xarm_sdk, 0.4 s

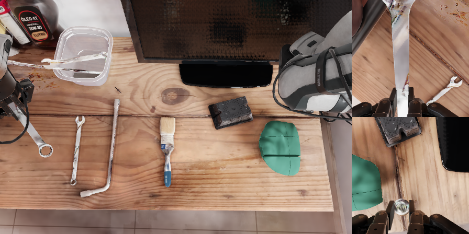R 460 -386 115, -1 -1 -100, 99 -13 0, 24. L 399 347 161, -18 7 -98, 63 -75 -17, 19. Camera 153 -60 884, 31 1 -95, 1 -100 0
right.set_servo_cartesian([460.3, -385.5, 115.1, -179.8, 0.4, 82.4])
right.set_gripper_position(226)
left.set_servo_cartesian([398.8, 346.8, 161.1, -170.3, 5.1, 41.0])
left.set_gripper_position(179)

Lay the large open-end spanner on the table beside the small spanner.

right.set_servo_cartesian([460.3, -385.5, 115.1, -179.7, 0.4, 82.4])
right.set_gripper_position(0)
left.set_servo_cartesian([370.2, 361.7, 115.4, -173.8, 9.8, 24.4])
left.set_gripper_position(4)
